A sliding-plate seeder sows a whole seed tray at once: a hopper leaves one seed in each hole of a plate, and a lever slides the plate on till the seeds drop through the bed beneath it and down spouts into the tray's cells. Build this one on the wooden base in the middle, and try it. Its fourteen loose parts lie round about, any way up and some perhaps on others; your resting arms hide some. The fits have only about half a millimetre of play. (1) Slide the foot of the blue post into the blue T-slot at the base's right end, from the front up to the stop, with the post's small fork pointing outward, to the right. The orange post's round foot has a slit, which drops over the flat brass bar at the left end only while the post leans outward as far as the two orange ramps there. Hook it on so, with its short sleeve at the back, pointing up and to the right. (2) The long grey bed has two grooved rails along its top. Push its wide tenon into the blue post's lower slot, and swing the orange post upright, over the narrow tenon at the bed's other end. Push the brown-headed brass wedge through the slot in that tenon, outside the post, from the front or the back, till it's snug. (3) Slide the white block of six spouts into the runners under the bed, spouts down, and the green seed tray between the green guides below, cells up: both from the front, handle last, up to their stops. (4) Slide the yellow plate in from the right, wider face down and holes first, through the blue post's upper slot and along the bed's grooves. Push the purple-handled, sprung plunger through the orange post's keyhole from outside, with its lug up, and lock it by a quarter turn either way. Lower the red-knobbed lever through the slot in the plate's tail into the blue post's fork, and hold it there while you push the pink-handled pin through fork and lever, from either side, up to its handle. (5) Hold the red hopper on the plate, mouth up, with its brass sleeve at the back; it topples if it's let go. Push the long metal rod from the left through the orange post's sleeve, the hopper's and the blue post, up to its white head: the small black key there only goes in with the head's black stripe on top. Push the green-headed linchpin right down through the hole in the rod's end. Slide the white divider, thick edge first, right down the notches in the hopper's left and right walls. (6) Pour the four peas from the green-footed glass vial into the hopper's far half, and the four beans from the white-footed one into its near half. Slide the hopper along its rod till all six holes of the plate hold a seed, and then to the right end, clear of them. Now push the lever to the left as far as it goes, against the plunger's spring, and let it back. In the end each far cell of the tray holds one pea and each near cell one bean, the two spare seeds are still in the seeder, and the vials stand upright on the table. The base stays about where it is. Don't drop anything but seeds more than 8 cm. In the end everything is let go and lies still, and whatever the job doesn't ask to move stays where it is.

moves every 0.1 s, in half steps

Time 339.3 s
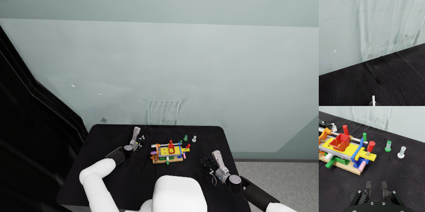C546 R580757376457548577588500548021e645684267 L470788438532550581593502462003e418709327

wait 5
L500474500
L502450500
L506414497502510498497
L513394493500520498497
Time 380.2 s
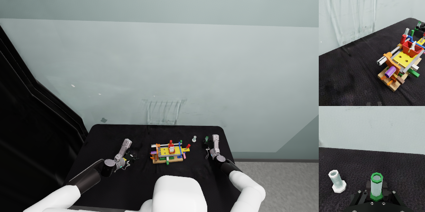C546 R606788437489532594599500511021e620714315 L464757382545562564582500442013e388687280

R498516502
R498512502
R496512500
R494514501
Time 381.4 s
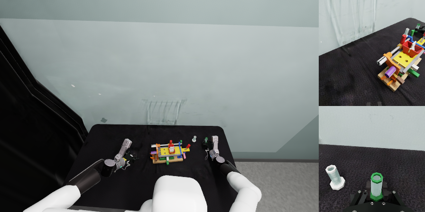C546 R606791438489532594599500511021e617718315 L464757382545562564582500442013e388687280

hold
hold
hold
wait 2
R500506500
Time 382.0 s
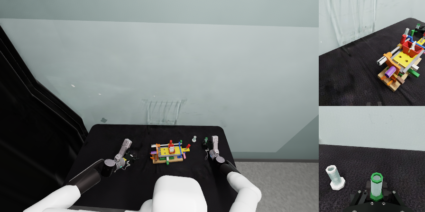C546 R606792438489532594599500511021e617718315 L464757382545562564582500442013e388687280

R500512500
R496510500
R496508500
R498508500
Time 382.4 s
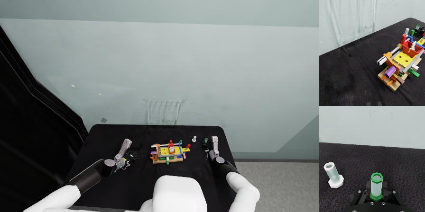C546 R606794437489532594599500511021e615720315 L464757382545562564582500442013e388687280

R498508500
R496504500
R496500500
R496498500
R496498500
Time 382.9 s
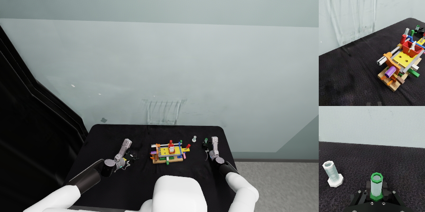C546 R606794437489532594599500511021e615720315 L464757382545562564582500442013e388687280

R496500500
hold
R498500500500500500514
R500500500500500500510
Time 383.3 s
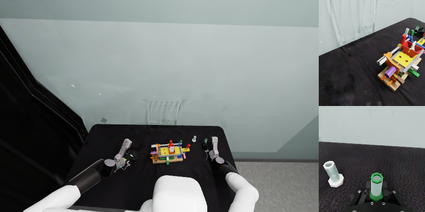C546 R606794437489532594599500511025e615720315 L464757382545562564582500442013e388687280

R500500500500500500508
hold
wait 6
R500494482
R503488464
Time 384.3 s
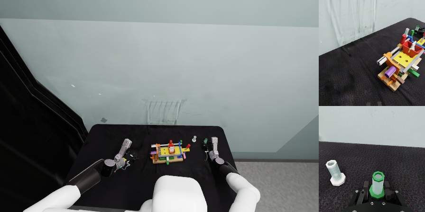C546 R605794435489532594599500511030e617719314 L464757382545562564582500442013e388687280

R484478455
R460472458500498500500
R462480475
R457488494502496502500
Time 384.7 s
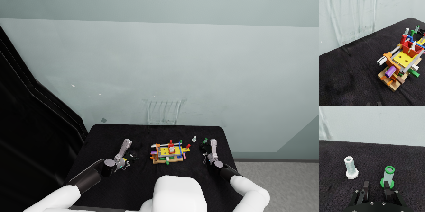C546 R600790429488532594599500512030e623715310 L464757382545562564582500442013e388687280

R450490503
R434488504500494502500
R460492504
R474496506500498500505
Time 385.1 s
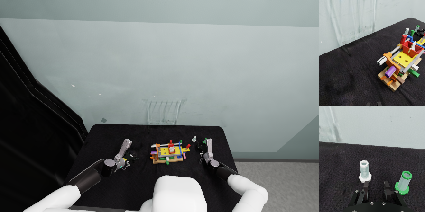C546 R591788429486532594599501514030e622715312 L464757382545562564582500442013e388687280

R472502507500500500505
R467500509
R474500506
R482500506
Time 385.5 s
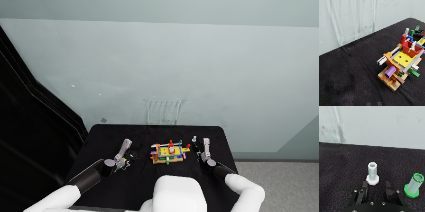C546 R586789430486532594599501515034e620716313 L464757382545562564582500442013e388687280

R489504507
R495508511
R497512510e488516499
R497514508e488518499
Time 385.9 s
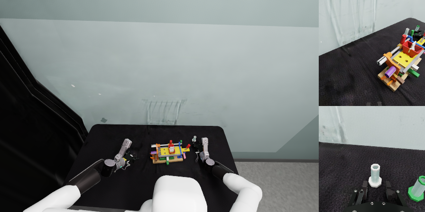C546 R584790432486531594599501515034e618717314 L464757382545562564582500442013e388687280

R498512504
R500506502
hold
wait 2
R500508516500498500500
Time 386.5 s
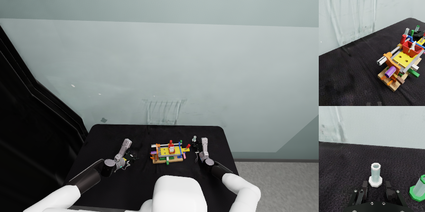C546 R584791433485532594599501515034e616719315 L464757382545562564582500442013e388687280

R497510528
R497510528502498500500
R496508522
R500508518
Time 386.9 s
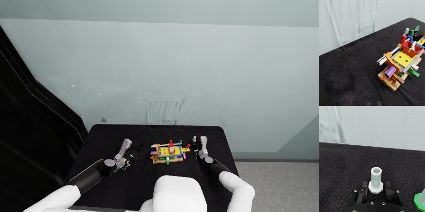C546 R583793438484531594599501517034e611721317 L464757382545562564582500442013e388687280

R498504516
R497504514
R499502510
R499504510
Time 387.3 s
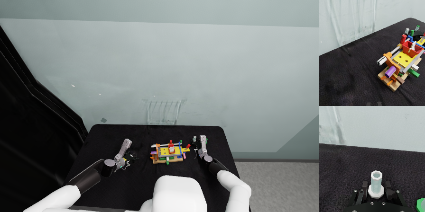C546 R583794441484531594599501517034e608723319 L464757382545562564582500442013e388687280

R499504512
R497504510
R500502504500500500466
R500502500498500500466
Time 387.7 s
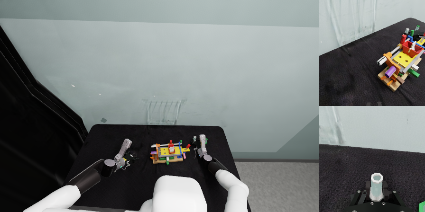C546 R582794442484531594599501517021e606723319 L464757382545562564582500442013e388687280

R502500500498500500478
R502500500500500500481
R502500500500500500481
R502500500500500500481
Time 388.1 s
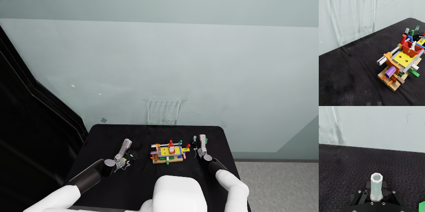C546 R582794442484531594599501517020e607722319 L464757382545562564582500442013e388687280

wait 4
R500474500
R498446498
R489412495501492488490
R481396488500484476490
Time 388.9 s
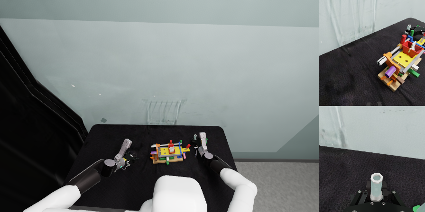C546 R581784440483534592598495520020e615715318 L464757382545562564582500442013e388687280

R476388484501480470490
R474388482501480470490
R470392479501478468490
R466392477501478468490e540440478
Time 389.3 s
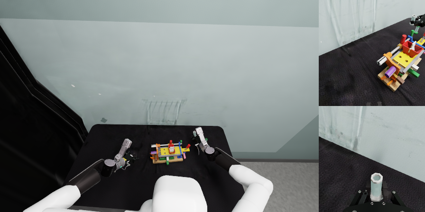C546 R576766436478541589590473534020e625700316 L464757382545562564582500442013e388687280

R454408464501478468490e532452477
R441422453501480470490
R435454448501480472490
R437474450502482476490
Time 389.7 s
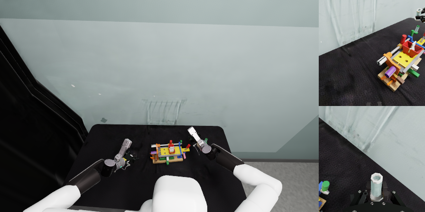C546 R566754426476546585577455546020e629692313 L464757382545562564582500442013e388687280

R448492455500486480490
R448492455500486480490
R445494451498484478490
R443494453498484480490
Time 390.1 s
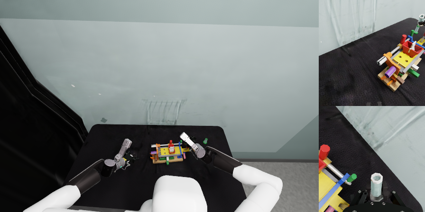C546 R557754417476551582564445553020e629689314 L464757382545562564582500442013e388687280

R442498455500484478490
R439504453500482476490
R442504455500484480490
R450510461500486482490e486506517
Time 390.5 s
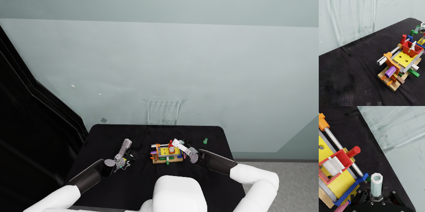C546 R547755408476556580549436559020e626688317 L464757382545562564582500442013e388687280

R457516466500486484490
R461520470499488486490
R469516475499492488490
R476516484499494494490
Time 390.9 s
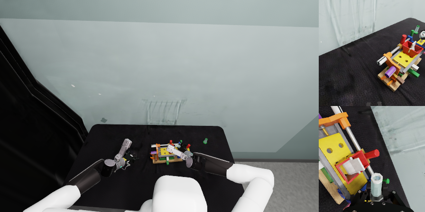C546 R541759403477559578538432563020e623689320 L464757382545562564582500442013e388687280

R485518491
R491518495
R494516497
R492512497
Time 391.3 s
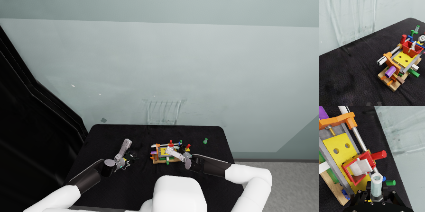C546 R540762401476559577537432563020e622690320 L464757382545562564582500442013e388687280

R494514499
R496514500
R498512500
R498506500
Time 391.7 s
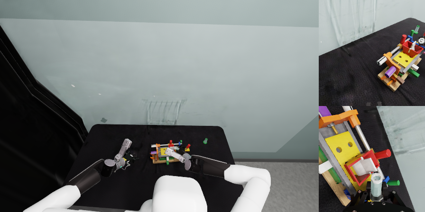C546 R540765401476559577537432563020e622691321 L464757382545562564582500442013e388687280

R496500500
R496500502
R496500502
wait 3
R500498500505500485490
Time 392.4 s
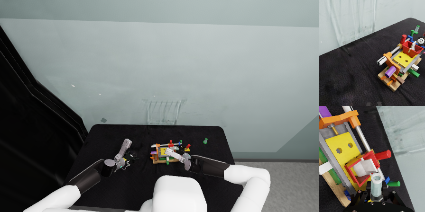C546 R539765401476559577537432563020e622692321 L464757382545562564582500442013e388687280

R502498502507498471490
R496496498509496465490
R498492500511498465490
R496494498511498463490
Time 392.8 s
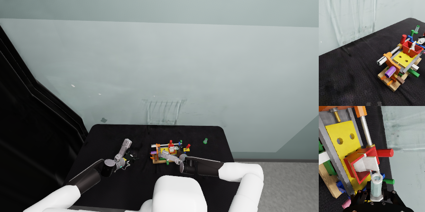C546 R541764402492557582517420558020e615691326 L464757382545562564582500442013e388687280

R496496498509498463490
R494496501509498467490
R496494502509498471490e454484528
R498500498506498477490e458478524
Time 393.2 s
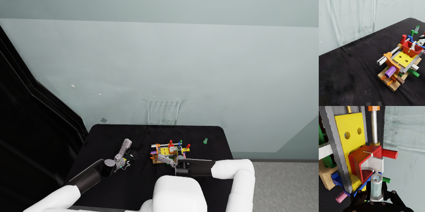C546 R541764401503553585499415553020e607691332 L464757382545562564582500442013e388687280

R498494502506498479490
R498494504504500482490
R498498500502500484490
R498496502505498485490
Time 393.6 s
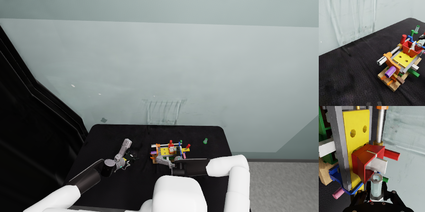C546 R540764401509550586488415551020e600687335 L464757382545562564582500442013e388687280

R498494504507498485490
R500494502505500485490e455468516
R498492502504498484490e453464514
R497486506506498483490
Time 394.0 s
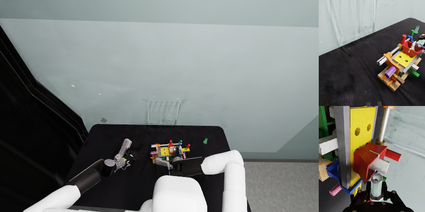C546 R540763401514547587479415549020e592682338 L464757382545562564582500442013e388687280

R496490504507498485490
R496492502504498484490
R498492502504500482490e440466508
R496486504508498477490e424462507
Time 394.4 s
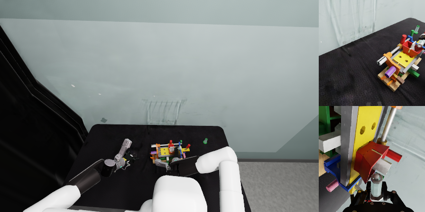C546 R540763401519542589469417546020e582678339 L464757382545562564582500442013e388687280

R494484505510498473490
R494484503509498469490
R492488503509498471490e407476495
R492488505506496481490
